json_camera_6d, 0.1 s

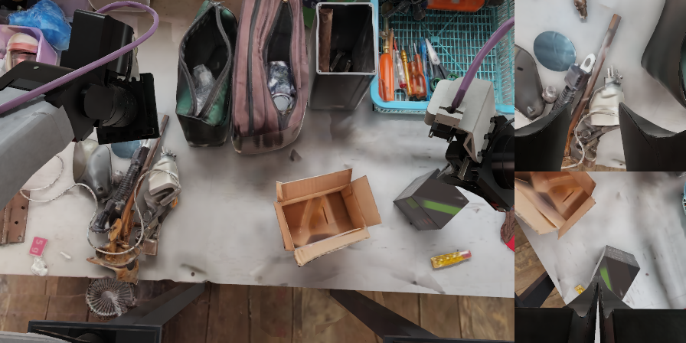R 245 6 459, -47 -2 88, 46 -86 22, 0. L -205 -69 610, -5 -11 99, 99 -11 4, 47. Camera 692, -2 -19 -98
{"right": {"position": [0.245, 0.006, 0.459], "rotation": [-0.754, -0.512, -0.413, 0.461, -0.859, 0.223], "gripper": 0.000}, "left": {"position": [-0.205, -0.069, 0.610], "rotation": [-0.104, -0.988, -0.111, 0.993, -0.109, 0.038], "gripper": 0.047}}

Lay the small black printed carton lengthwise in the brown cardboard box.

{"right": {"position": [0.244, 0.005, 0.456], "rotation": [-0.757, -0.506, -0.414, 0.458, -0.862, 0.216], "gripper": 0.000}, "left": {"position": [-0.206, -0.077, 0.604], "rotation": [-0.107, -0.985, -0.136, 0.993, -0.112, 0.027], "gripper": 0.046}}
